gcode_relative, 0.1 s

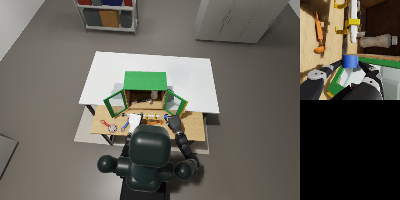R 392 -124 188, 66 42 -63, 65 11 75, 30, tips 21 68 204, 17 119 202, 3 69 135, -20 76 137, -43 84 138. L 395 60 171, 74 -39 -55, 61 5 79, 15, tips 7 93 183, 9 131 179, 20 97 133, 42 104 129, 65 111 125. Camera -82 -16 1277, 49 2 -87, 9 -100 2

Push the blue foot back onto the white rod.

T1 G91 G1 X-1.4 Y3.9 Z1.4 A-0.5 B-1.0 C0.6 S0.3
T2 G91 G1 X0.0 Y0.0 Z0.0 A0.0 B0.0 C0.0 S0.0
